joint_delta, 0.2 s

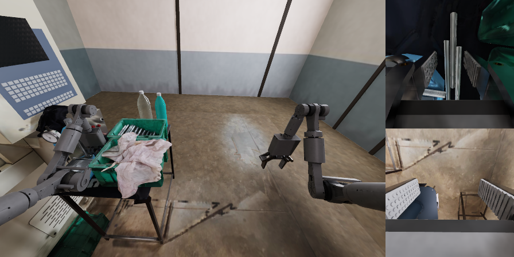R joints -60 79 118 -106 20 141 -2, 496 -415 89, -1 -1 -100, 1 -100 1, 81. L joints 33 85 -109 -64 -4 114 -9, 609 524 38, 11 4 -99, 14 -99 -2, 41. Torso joints 26. Base. Camera 57 1 629, 82 -1 -57, 0 -100 2

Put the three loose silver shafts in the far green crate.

L495501499528503489471502 B500500500
